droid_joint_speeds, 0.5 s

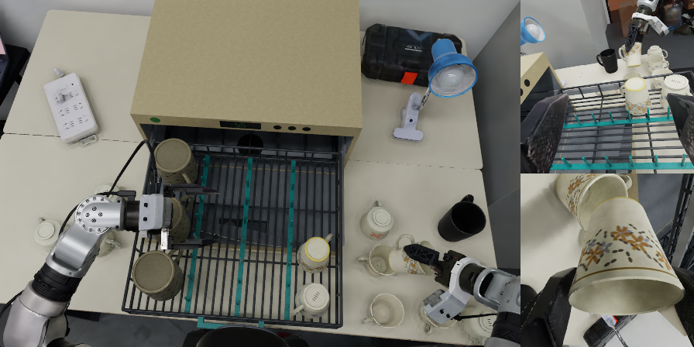R joints -93 -98 97 35 -64 -69 -36, 278 -309 147, 45 48 -76, 22 76 61, 64. L joints -59 80 -28 -6 -72 10 -61, 281 72 301, 10 -98 -17, -97 -6 -23, 71. Camera 78 -20 958, 40 3 -92, 7 -100 0

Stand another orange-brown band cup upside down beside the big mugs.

[0.01, 0.02, 0.00, -0.05, 0.49, -0.15, 0.08, 0.41, -0.88, -0.50, -0.28, 0.33, 0.07, 0.87, -0.02, 0.15]
